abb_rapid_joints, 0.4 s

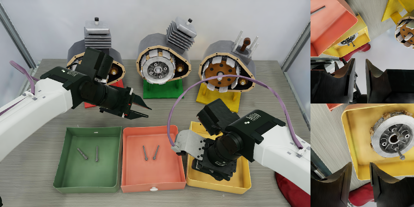R joints 32 84 65 -60 -5 -42, 227 -171 112, 10 16 -98, 96 -26 6, 30. L joints -24 102 87 -43 23 -93, 371 40 187, 29 -55 -78, 81 -29 50, 18. Camera 4 0 709, 60 1 -80, 2 -100 0
T_ROB_R: MoveAbsJ [32.1,84.4,64.8,-60.0,-5.0,-42.1], vmax, fine, tool0;
T_ROB_R: g_MoveTo 29.6;
T_ROB_L: MoveAbsJ [-23.7,102.4,86.9,-42.9,23.0,-92.7], vmax, fine, tool0;
T_ROB_L: g_MoveTo 17.7;

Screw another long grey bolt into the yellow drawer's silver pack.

T_ROB_R: MoveAbsJ [33.6,83.4,61.1,-59.9,-7.1,-44.7], vmax, fine, tool0;
T_ROB_R: g_MoveTo 29.9;
T_ROB_L: g_MoveTo 18.1;
